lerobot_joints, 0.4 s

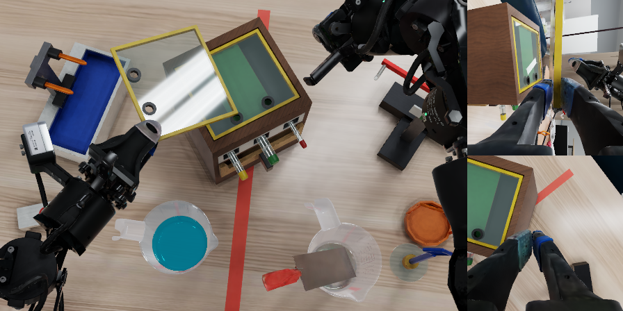R joints 68 18 -50 43 53 37 -60, 468 -68 228, 34 45 -83, 80 -60 1, 0. L joints 15 -13 -3 109 -87 7 28, 327 103 226, 87 -45 -18, 7 -25 96, 5. Camera 132 -12 818, 28 4 -96, 13 -99 0
{"right_j1.pos": 68.0, "right_j2.pos": 17.8, "right_j3.pos": -49.6, "right_j4.pos": 42.8, "right_j5.pos": 53.2, "right_j6.pos": 37.0, "right_j7.pos": -59.7, "right_grip.pos": 0, "left_j1.pos": 14.7, "left_j2.pos": -13.0, "left_j3.pos": -2.9, "left_j4.pos": 109.1, "left_j5.pos": -87.3, "left_j6.pos": 7.2, "left_j7.pos": 28.4, "left_grip.pos": 6}

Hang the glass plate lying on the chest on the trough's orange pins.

{"right_j1.pos": 68.0, "right_j2.pos": 17.8, "right_j3.pos": -49.6, "right_j4.pos": 42.8, "right_j5.pos": 53.2, "right_j6.pos": 37.0, "right_j7.pos": -59.7, "right_grip.pos": 0, "left_j1.pos": 9.7, "left_j2.pos": -20.8, "left_j3.pos": -12.1, "left_j4.pos": 109.9, "left_j5.pos": -83.1, "left_j6.pos": 10.8, "left_j7.pos": 42.6, "left_grip.pos": 0}
